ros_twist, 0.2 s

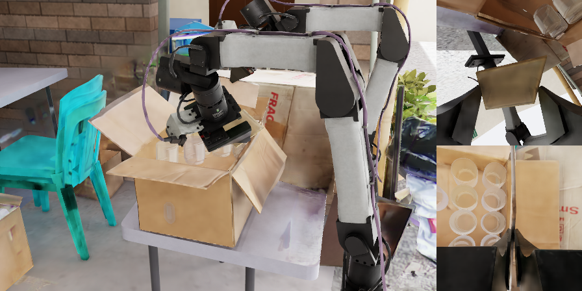R 383 -280 348, 78 -21 -59, -2 -95 31, 4. L 298 39 321, -2 -60 -80, 62 -64 46, 76. Camera 72 996 693, 25 -89 -39, -96 -27 -1

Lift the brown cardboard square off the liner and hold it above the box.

right_twist: {linear: {x: 0.018, y: 0.040, z: -0.052}, angular: {x: 0.36, y: 0.15, z: -0.06}}
right_gripper: {position: 0.000}
left_twist: {linear: {x: 0.000, y: -0.002, z: 0.003}, angular: {x: 0.00, y: -0.02, z: -0.01}}
left_gripper: {position: 0.070}
